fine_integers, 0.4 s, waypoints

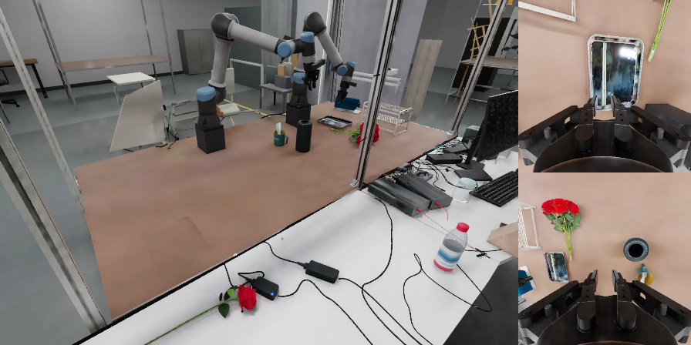R 370 140 405, -1 27 -96, 4 -96 -28, 26. L 149 730 169, 4 -28 -96, 11 -95 28, 26. Camera 1535 -1110 777, -70 51 -51, 59 81 -1
37021,14011,40538,-28623,-589,57,2636,14906,72997,16881,28535,1671,319,2580

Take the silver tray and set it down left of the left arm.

37025,14014,40546,-28627,-580,64,2648,14645,72877,17169,28529,1731,313,2562
